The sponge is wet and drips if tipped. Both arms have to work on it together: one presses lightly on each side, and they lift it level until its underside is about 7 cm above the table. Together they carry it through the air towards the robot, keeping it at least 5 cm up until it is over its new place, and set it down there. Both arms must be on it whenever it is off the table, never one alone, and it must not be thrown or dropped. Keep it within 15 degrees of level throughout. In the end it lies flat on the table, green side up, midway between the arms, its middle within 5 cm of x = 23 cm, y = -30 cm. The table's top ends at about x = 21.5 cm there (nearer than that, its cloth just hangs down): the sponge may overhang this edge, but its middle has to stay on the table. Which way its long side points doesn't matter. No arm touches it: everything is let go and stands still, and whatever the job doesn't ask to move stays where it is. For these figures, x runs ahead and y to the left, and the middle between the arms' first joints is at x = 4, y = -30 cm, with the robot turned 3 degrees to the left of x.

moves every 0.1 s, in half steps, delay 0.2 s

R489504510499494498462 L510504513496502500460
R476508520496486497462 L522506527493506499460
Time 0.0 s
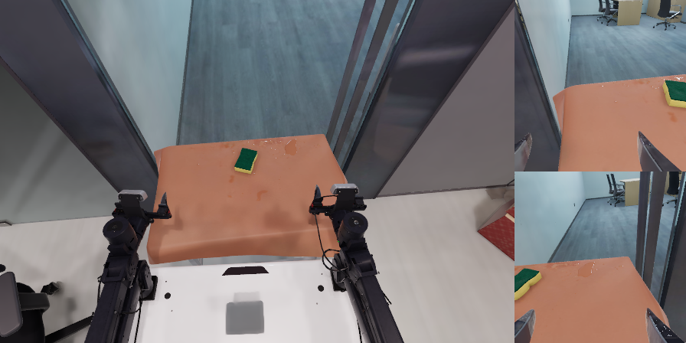C556 R555687362492513599599509506085 L413688357506520598600499494084

R461506534497476495475 L532502545493508499460
R452504543501470493493 L540494556496510500460
R453498540506472493500 L536490554497508499467
R453492540506472495500 L537490555499508498483
R450496544504470494500 L541496558495508498500
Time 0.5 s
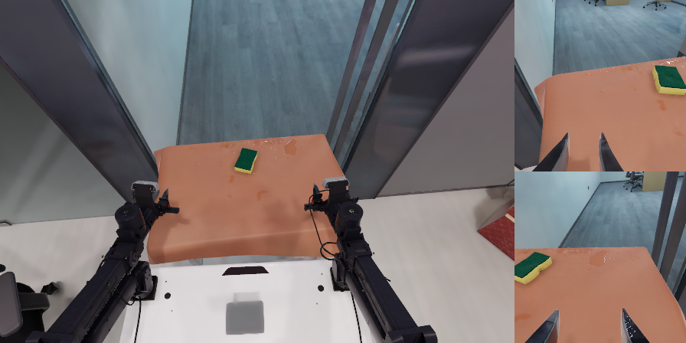C556 R549693368480522595598507519047 L421694364515532593599498485015

R452494543504470494500 L540496556495508498500
R451496541506470493500 L540498556495508498500
R448504545503470492500 L543506559492508497500
R453506540500472491500 L541506554492508497500
R450508539500470491500 L542508555492510497500
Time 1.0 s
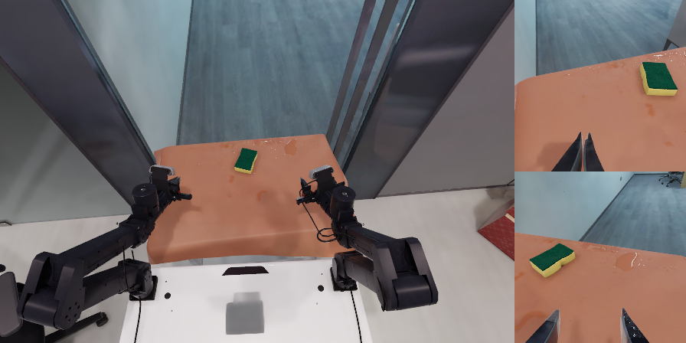C556 R539696378461527588592504540047 L431696376522541589597496477002

R448514540498468492500 L544512556490512498500
R451518537497470493500 L545512552489512496500
R451518537498470492500 L545514552488512497500
R448524536497468493500 L547520553486512498500
R451524532494470492500 L545522547486512498500
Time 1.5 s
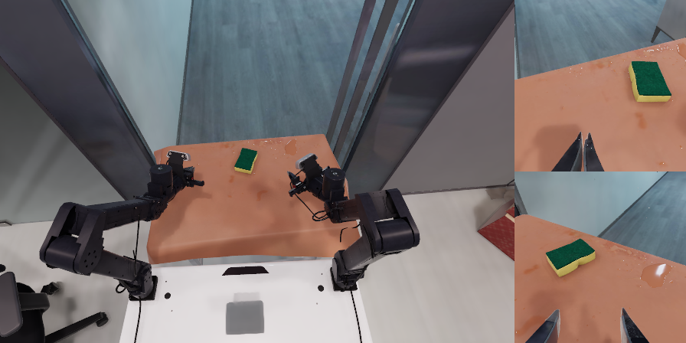C556 R528700388444532577581501558047 L441700389529549582595493470002

R451526532494470492500 L545522547486512498500
R450528535494468492500 L546524551486512498500
R452530529494468492500 L545524547487512500500
R452530529494468492500 L544526546487512500500
R450532530494468492500 L545526549486512498500
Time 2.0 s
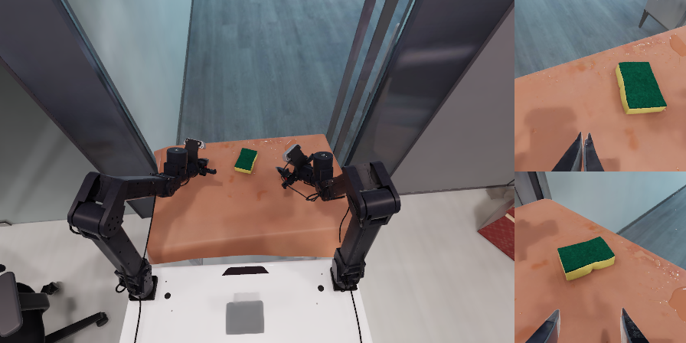C556 R518706398431539561566499575047 L451706402537557573592489462002

R452532529492470493500 L545526547486512498500
R455532526492470493500 L543526544486512498500
R459528521493472494500 L538524537487510500500
R463526515493476494500 L532520531488510499500
R469520510496480495500 L525516526491508500500
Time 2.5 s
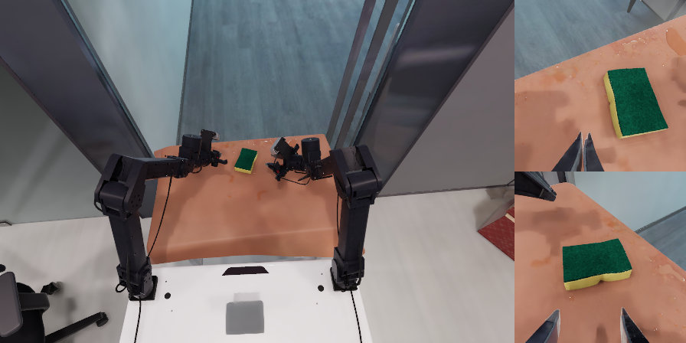C556 R508713407422546543549500587047 L461713414543564563588483456002

R476514505496484497500 L520512519494508501500
R481510502497486499500 L516508515496506500500
R481508502497488499500 L515504513496506500500
R483506501496488500500 L514504511
R485506501496490500500 L513502509497504499500
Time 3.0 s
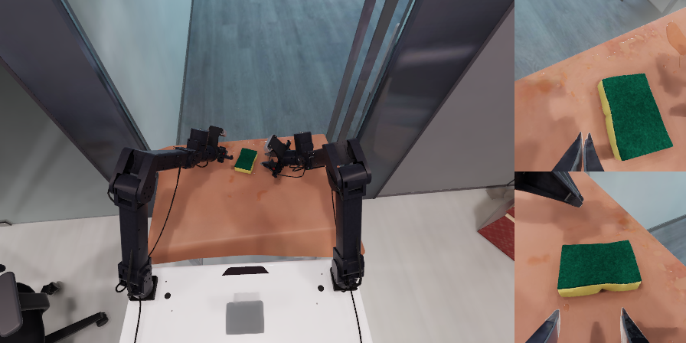C556 R503718411420550533539500592047 L466717420546568557586480454002

R487506500498490501500 L512504507
R485506501498490501500 L511502510497504499500
R485504501498490501500 L510502511
R489500496498492501500 L507498506
R492498493498494501500 L504496500
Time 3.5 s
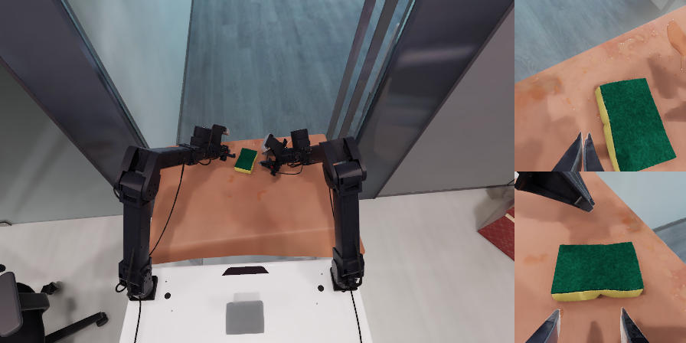C556 R501720413419551529534501594047 L468719422547569555586479453002

R494496492 L504494498
R494496492 L503494501
R494496492 L503494501
R495496494 L503494501
R496498495 L500496500
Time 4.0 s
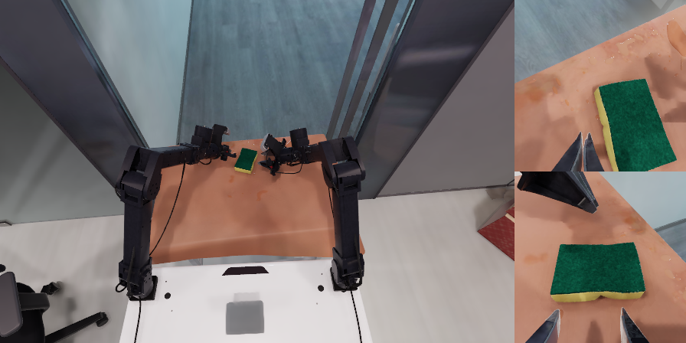C556 R500720413419552527533501594047 L469719422547570554585479452002

R496498497
hold
hold
hold
hold
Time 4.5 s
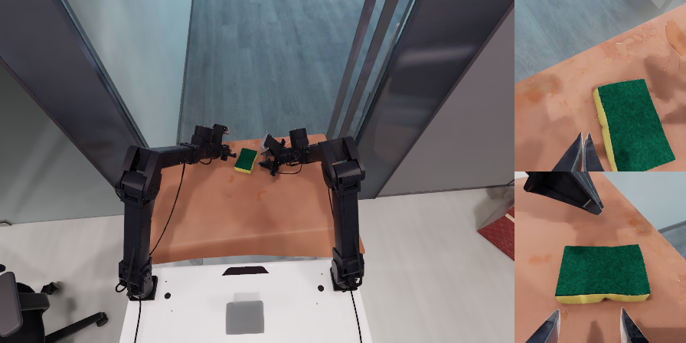C556 R499720412418551526531502595047 L469719422548570554585479452002

R499512503 L503510501
R495522504 L506522499
R493538508 L514538502
R491546513 L519554502
R491544518 L520554504
R493536519500500500500 L518542509
R496520515 L511522510
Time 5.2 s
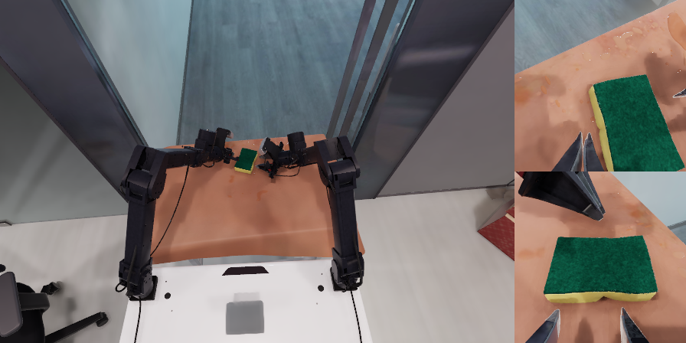C556 R498727414418551525530502595047 L472726422549570553584479451002

R492516511 L513516505
R486514507 L514516502
R485516505 L515518499
R487510506 L513514498
R489506510 L511510499
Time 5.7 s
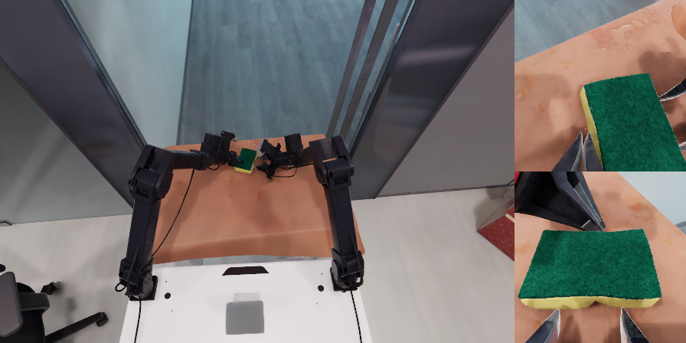C556 R495731416417551524529502596047 L476730423549569553584479450002

R489504510 L513508498
R488504508 L515506495
R487502506 L519506493
R489502505 L517506494
R493502503 L518504491
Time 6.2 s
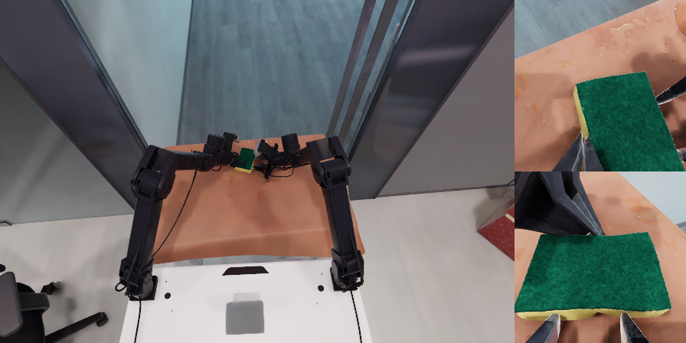C556 R493732417418551524530503595047 L477731423546570555586481452001

R492502502 L519506489
R494500501 L519506489
R494500501 L519506489496502495500
R495500503 L519506489496502495500
R494500501 L517506490496504497500
R494498501 L517502490498506496505
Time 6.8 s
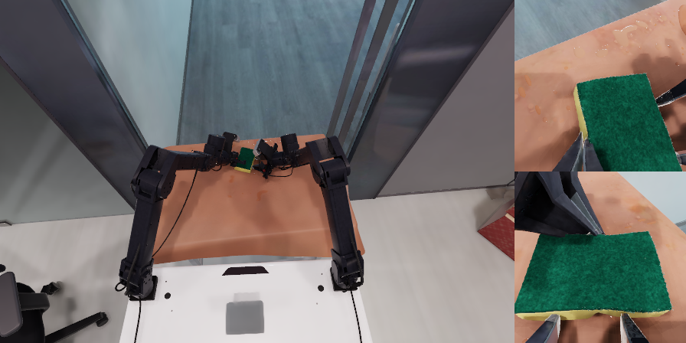C556 R493733417418552525530503595047 L477731423545570556587481454001

R494498501 L515502490498506496505
R494498501 L515502490498506496505
R496490500 L515492490498506496505
R496480500 L514484491498506496505
R497464499 L511468490496506497505
R499448498 L509452491496506497505
R498432501 L510436493498504496505
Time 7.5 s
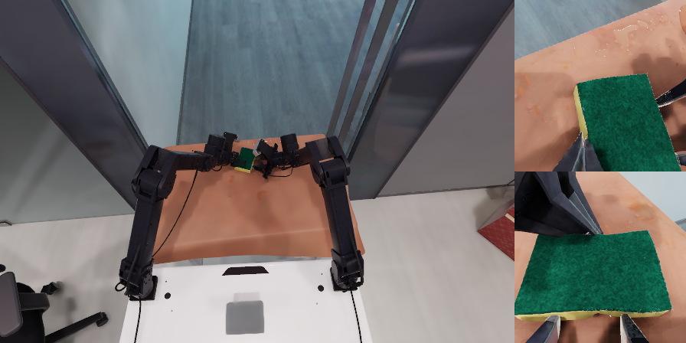C556 R493733417419552525531503595047 L477731423545570555587481454001

R498430501 L512434492500504496505
R500434500 L510438493498504496505
R498438501 L510442493498506496505
R497448499 L510452493498506496505
R497458499 L512462492498504496505
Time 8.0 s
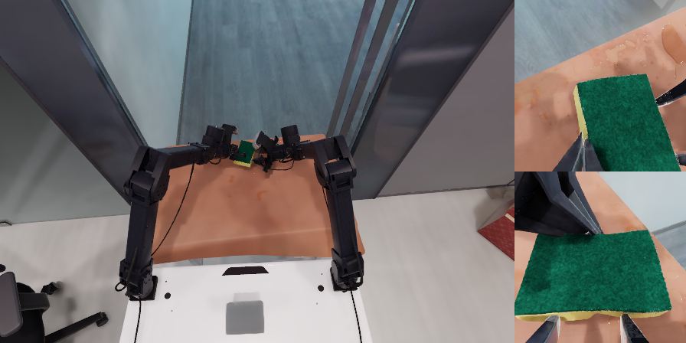C556 R493721418419553525531503595047 L477719423545570555587481454001

R497472499 L512476492498504496505
R497480499 L510486493498504496505
R497484499 L510488493498504496505
R497484499 L510488493501504497505
R497484499 L510490493501504497505
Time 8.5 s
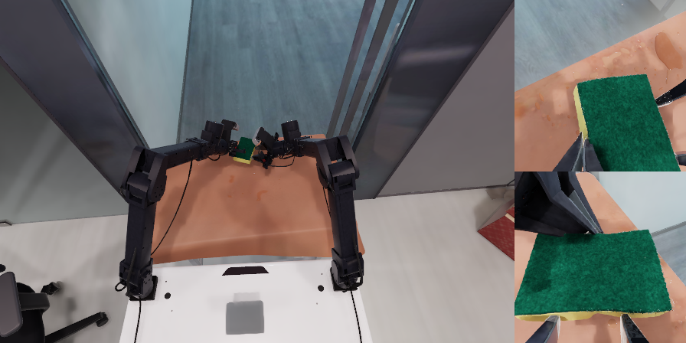C556 R493716418419553525531503595047 L477714423545570555587480454001

R497488499 L510492493498504496505
R497492499 L509494491498504496505
R497492499 L509496491498504496505
R497494499 L509494491498504496505
R498494490 L509494482498504496505
R498492481 L510494473499504498505
R496492464 L511494457499504498505
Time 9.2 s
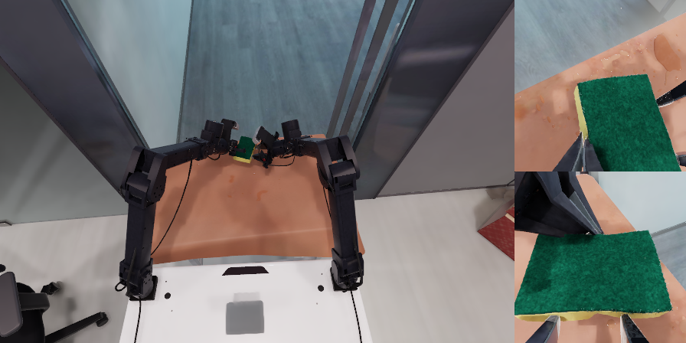C556 R493715417419553525532503595047 L477714423545570556587480454001

R496494455 L510494447499504498505
R495492443 L510494433499502498505
R495492434504498503500 L511494424501502497505
R495494429 L512492419501502497505
R495494429 L512492419500502496505
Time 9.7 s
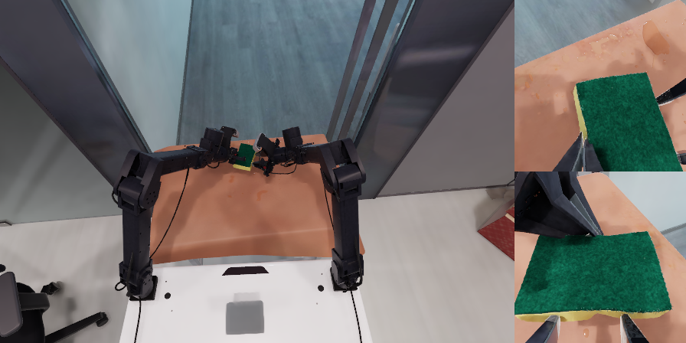C556 R494715406419553524531504595047 L477714412545570555586480454001

R496494460 L513492447500502496505
R496494460 L514492449500502496505
R498496444 L516492435500504496505
R496496455 L515494447500504496505
R496496458 L515492447502504495505
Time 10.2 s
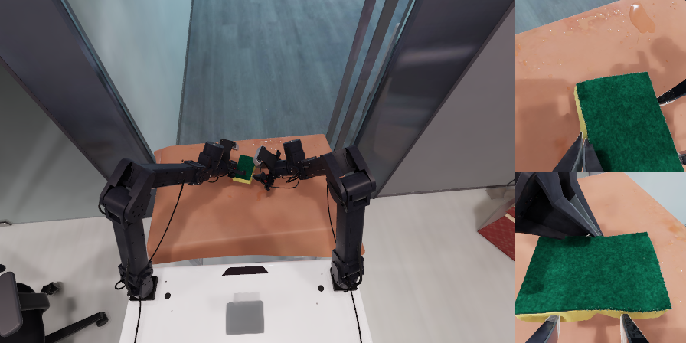C556 R494714391418552524530503595047 L477713397544571555587481455001

R497494446505498502500 L516490435501504493505
R496496458 L517490448499504494505
R496494458 L517490448501504493505
R496494444 L518488434501504493505
R497496457 L517490448501504493505
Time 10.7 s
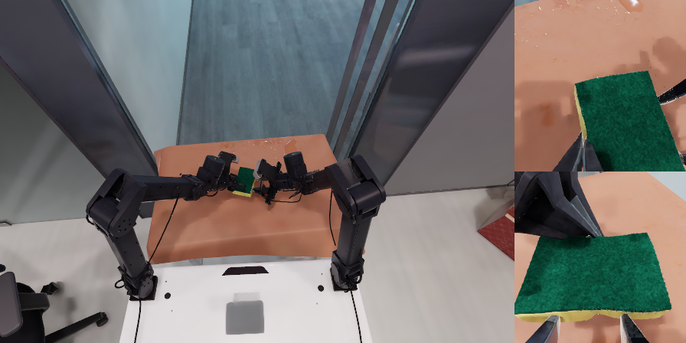C556 R494714379418553523529503596047 L478714384543571555587482455001

R496494460 L518488449501504493505
R497494446 L519486438502504490505
R496494460 L519486451500504491505
R497494461 L520486453500502491505
R497492451 L518484440502502490505
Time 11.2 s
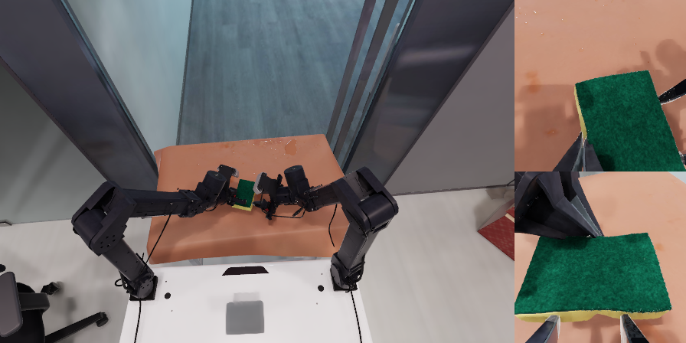C556 R494715365418553523529503596047 L478714371542572555588483455001

R496496440 L520488431500504491505
R495496447 L520488440500504491505
R496508460504500505500 L520500453501502488505
R496520469 L519512460501502488505
R495532489504500505500 L520524482501502488505
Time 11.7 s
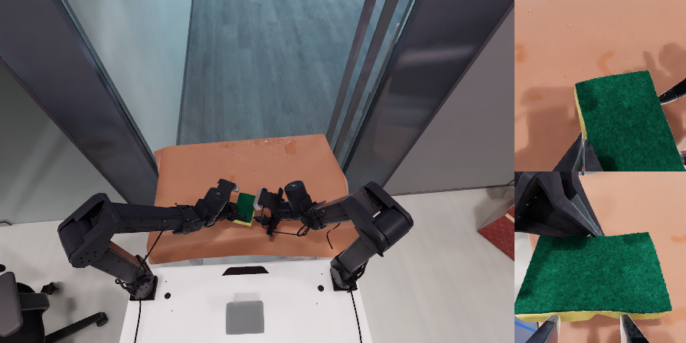C556 R495715351419554523528503596047 L478715357542572555588484454001

R495538504504502505500 L519532498503500488505
R495522513506504504500 L520514506503500488505
R495516513507504506500 L519508508506502488505
R496518515507502506500 L519510508504502489505
R495522513507502506500 L520514506503504488505
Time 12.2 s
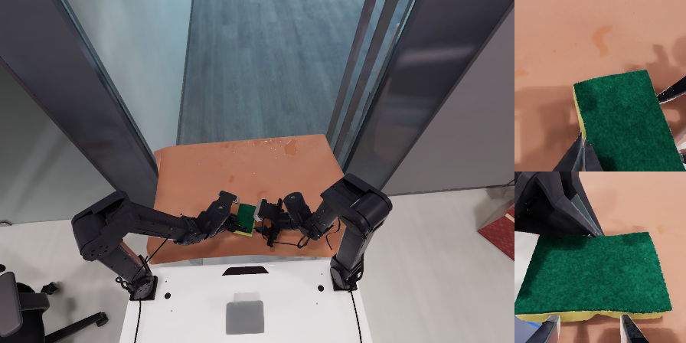C556 R495724347418554521527504596047 L478724352541572555588484455001

R495508513507502506500 L520500506503504488505
R495504513507502506500 L521496508503504488505
R497504512506502504500 L521498508503504488505
R497506512506502504500 L520500506503504488505
R497506512506502504500 L520498506503504488505
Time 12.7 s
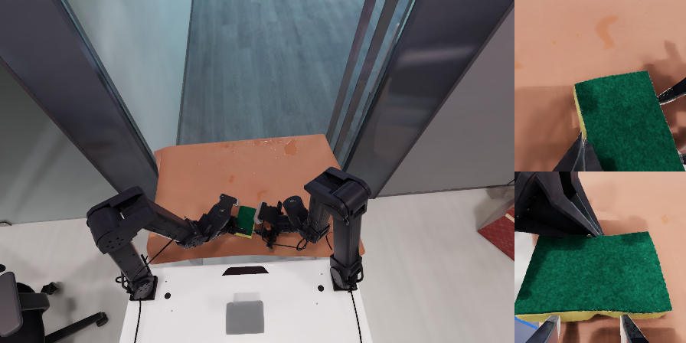C556 R494730347418554521527503596047 L478729352541572556588484455000

R495500513507502506500 L520494506502504490505
R495500513507502506500 L520494506502504490505
R497504512506502504500 L520498506501504488505
R497502512506502504500 L520496506501504488505
R497498512506502504500 L521492503501506488505
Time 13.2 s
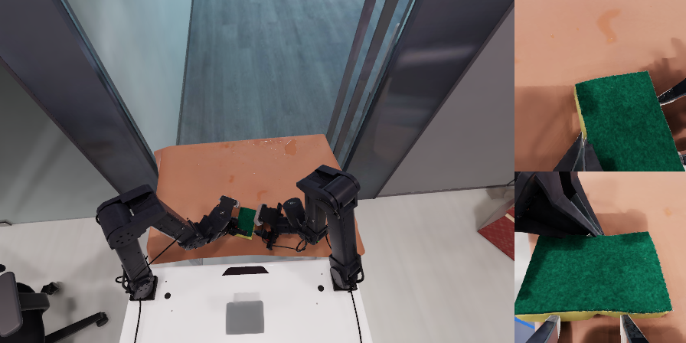C556 R494733347418553522528503596047 L478732352541572556588484456000

R496496511 L520490500500506491505
R498496510 L520490500500506491505
R498496510 L520490500498506492505
R498498510 L520490500498506492505
R498498510 L519490498498506492505
R498496510 L519490498498506492505
R498496510 L520490500498506492505
R500498509 L513490500498506492505
R502498508 L505490502498506492505
R504498509 L500492504498506492505
R510498506 L492492506500506491505
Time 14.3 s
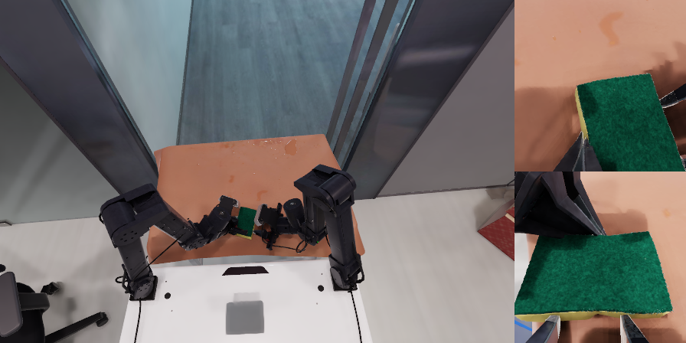C556 R494733347418552522528502596047 L478732353542571557588484456000

R520500504 L485492510502504495505
R528504502 L477494513503500496505
R541496498500504496500 L465484519503496501505
R550488494499504494500 L456474523504494505505
R550472489497504493538 L454454524505492506540
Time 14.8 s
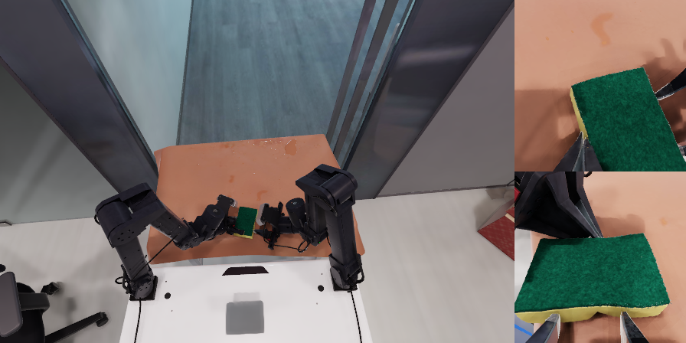C556 R495730347415548522526501596047 L478731352550569552584476451000

R545464488493504490538 L458446518502492510540
R536468487491504491525 L465448514502492510540
R533482486488506488507 L468458513502492510540
R526504490488506488500 L470482512500492509538
R520520495490506489500 L474496515502490508522
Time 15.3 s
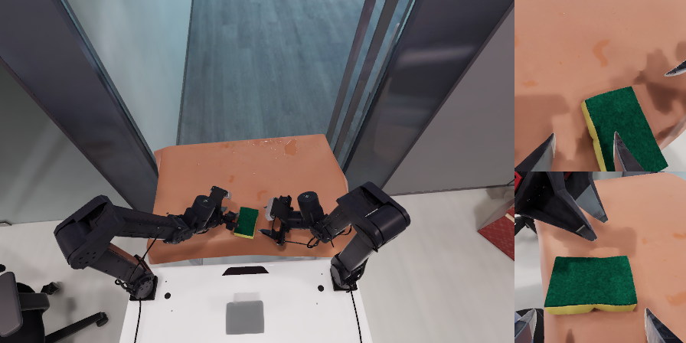C556 R501716347414546524526499597083 L474718354551567553583476450054

R518528496491506491500 L476506516502490508507
R515522499494506492500 L479502517503490507500
R515522499494506492500 L479502517503490507500
R515522499494506492500 L479502517505490506500
R514518502497504493500 L483500515504492505500
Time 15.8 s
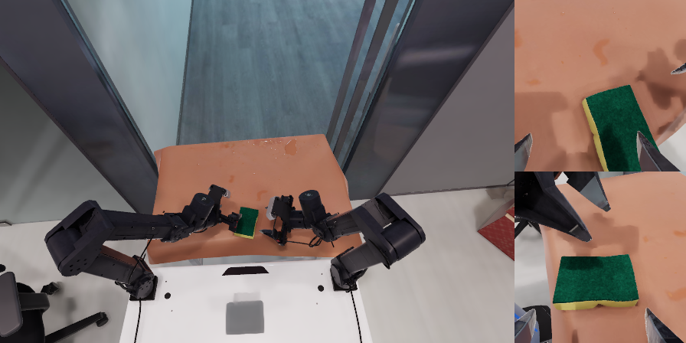C556 R502715346415548523526501597084 L473716353550569552584476450083

R508512503 L489500510
R504506500 L495500504
hold
hold
hold
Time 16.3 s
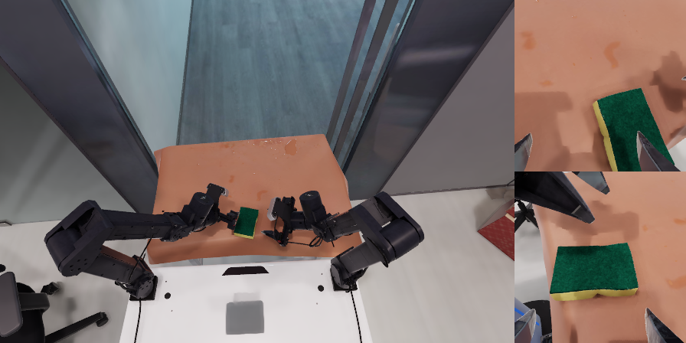C556 R504718346417551523528502596084 L471716355547569555586479453083

hold
hold
hold
hold
hold
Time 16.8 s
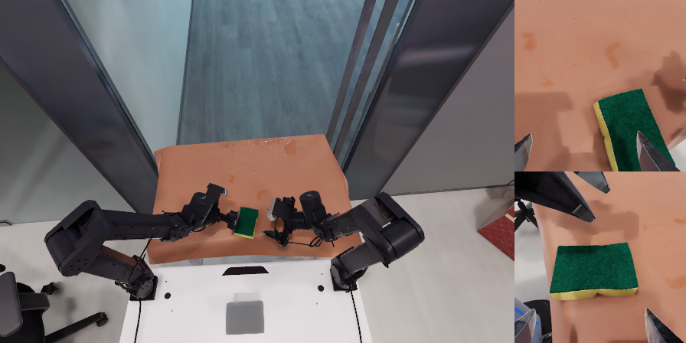C556 R504718345417551523528502596084 L471716355547569555586479453083

hold
hold
hold
hold
hold
